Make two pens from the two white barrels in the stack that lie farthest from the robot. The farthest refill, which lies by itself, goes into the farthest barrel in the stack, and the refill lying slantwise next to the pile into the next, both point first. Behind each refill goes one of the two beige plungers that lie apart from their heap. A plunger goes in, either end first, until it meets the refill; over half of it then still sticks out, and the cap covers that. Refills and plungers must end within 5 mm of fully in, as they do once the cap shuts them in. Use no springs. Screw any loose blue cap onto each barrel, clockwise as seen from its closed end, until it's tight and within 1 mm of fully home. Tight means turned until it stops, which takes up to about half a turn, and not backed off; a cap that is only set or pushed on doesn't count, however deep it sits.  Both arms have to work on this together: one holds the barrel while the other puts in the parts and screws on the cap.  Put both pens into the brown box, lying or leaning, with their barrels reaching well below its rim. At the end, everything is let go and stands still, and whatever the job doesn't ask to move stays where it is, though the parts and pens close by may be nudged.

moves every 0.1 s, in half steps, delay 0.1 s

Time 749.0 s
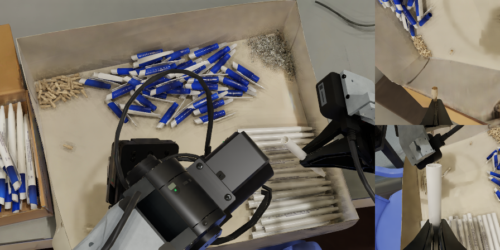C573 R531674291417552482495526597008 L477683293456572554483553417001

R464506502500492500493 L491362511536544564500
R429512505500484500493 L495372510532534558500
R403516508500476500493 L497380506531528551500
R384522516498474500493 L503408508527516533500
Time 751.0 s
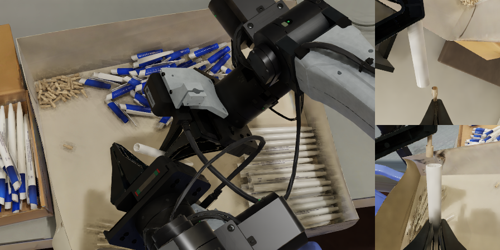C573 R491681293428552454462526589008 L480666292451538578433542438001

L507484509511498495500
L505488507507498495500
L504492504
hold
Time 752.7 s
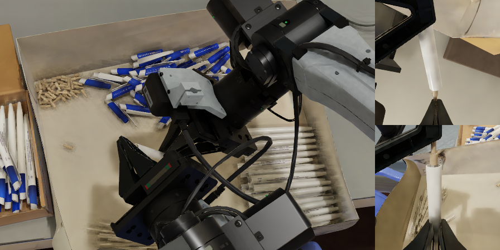C573 R491681293428552454463527589008 L481666294450535580429536440001

L500508498498500502500
L502512498500500498500
L502510498
L502508498
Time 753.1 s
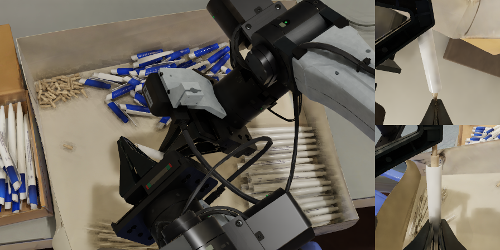C573 R491681293428552454463527589008 L481667294450535579429536440001

L500508496
L500508496
L500508496
L500508498
L500508496
L500508496
L500506498
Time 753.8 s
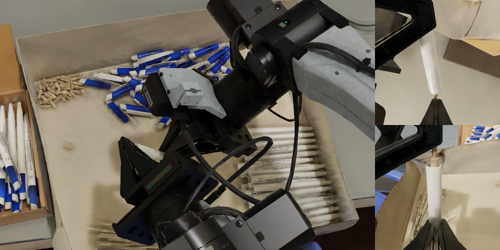C573 R491681293428552454463527589008 L482667294451535580429537440001

hold
hold
hold
hold
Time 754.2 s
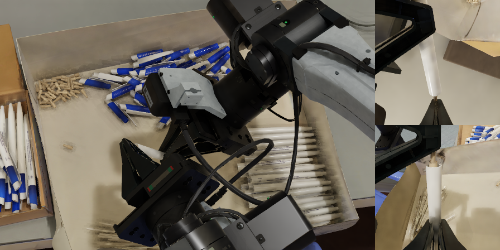C573 R491681293428552454463527589008 L482668293451535580429537440001

L494496499
L492490499
L488482499503498494500
L486476499505496488500
R504504500502500502493 L482464496510494485500
R506506501 L479454494512494481500
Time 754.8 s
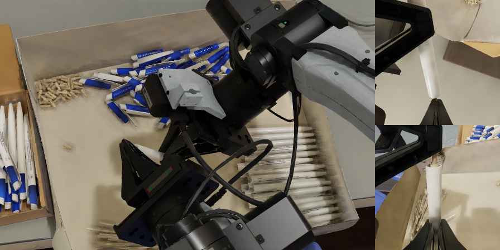C573 R491681293428553454463527589008 L482668293451535580429538440001

R508508501 L479450494510494483500
R504502500 L480456496507496487500
R502496500 L484464498505496488500
R500494500 L490474499505498492500
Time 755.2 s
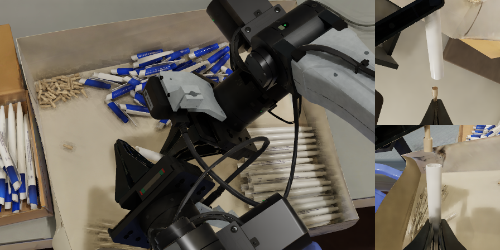C573 R491682292428553454464528589008 L481666293451535580432543440001

R500494500 L494480499505498492500
R498492500 L496486500505498492500
R500492502 L498488500503498492500
R500490502 L500490500503498494500
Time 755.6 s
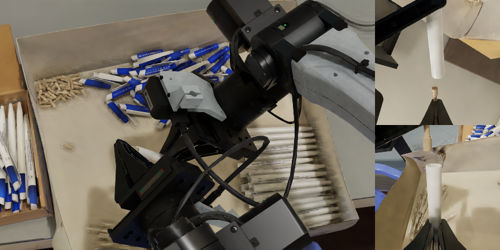C573 R491682292428553454464528589008 L481666293451535580433544440001

R498490502 L502494500503498494500
R498490502 L502494502
R498490504 L500494502
R498490504 L500494502
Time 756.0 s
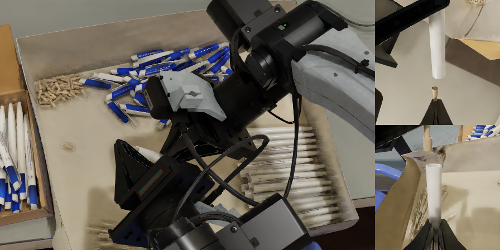C573 R491682292428553454464528589008 L481666293451535580434545440001

R498490502 L500494502
R498490504 L500494502
R498490502 L500494502
R498490502 L500494502
R500494502 L502494502
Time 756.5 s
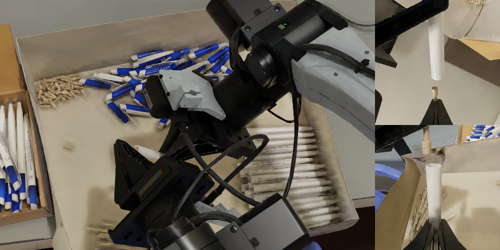C573 R491682293428553454463527589008 L481666293451535580434546440001

R500494500 L502496502
R500494500
R500496500
R500496500
